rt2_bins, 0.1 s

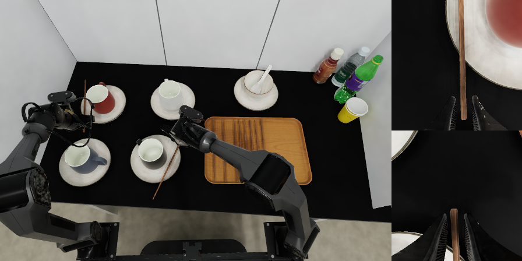R 328 36 43, 31 8 -95, -38 -90 -20, 16. L 375 407 62, 34 6 -94, 18 -98 0, 15. Camera -25 -16 832, 44 0 -90, 0 -100 0

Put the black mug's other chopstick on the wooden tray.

0 128 128 128 128 128 128 213 128 128 128 128 128 128 214
